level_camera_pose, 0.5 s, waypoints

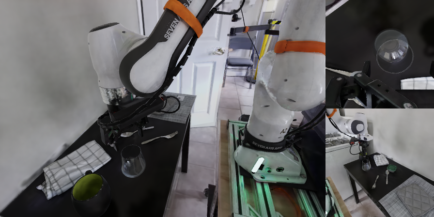R -126 377 393, 0 100 1, -75 1 -66, 89. Camera 534, -2 53 85, 100 4 0
R469594348500600501425501434089

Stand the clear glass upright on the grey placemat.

R468611349501600500425501434089
